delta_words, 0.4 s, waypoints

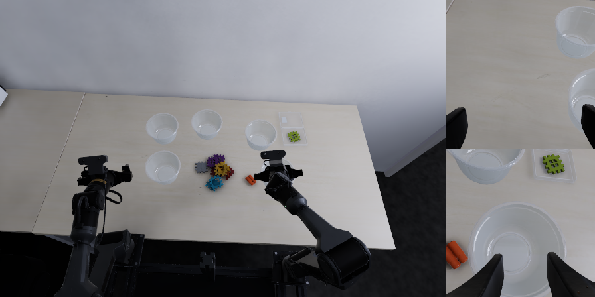R 225 884 418, 22 78 59, 97 -26 -1, 36. L -363 832 390, -11 66 74, 99 0 14, 99. Camera 1052, 2 87 50, 100 -2 0

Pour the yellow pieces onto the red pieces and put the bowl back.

R right 80 up 38 near 68 tipaway 8 cw 8 tipleft 11 open 64 L right 0 tipaway 0 open 1
